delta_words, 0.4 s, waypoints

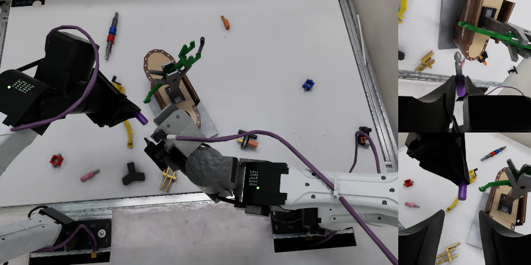R -92 567 204, -71 17 69, 69 -3 72, 49. L -154 588 261, 28 87 41, 66 -49 57, 14. Camera 804, -1 94 33, 100 1 0

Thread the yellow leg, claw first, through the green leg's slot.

R right 1 up 1 away 4 tipleft 1 close 1 L right 7 up 8 away 5 tipaway 2 tipright 2 close 14
